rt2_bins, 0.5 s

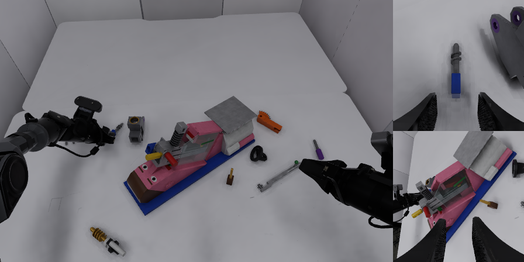R 249 -192 266, 75 46 -47, -3 -70 -72, 24. L 547 269 45, 54 -29 -79, -47 -88 0, 36. Camera 7 37 688, 63 -5 -77, -8 -100 0

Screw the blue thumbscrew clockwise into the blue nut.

0 128 128 128 128 128 128 193 139 126 113 128 128 128 160
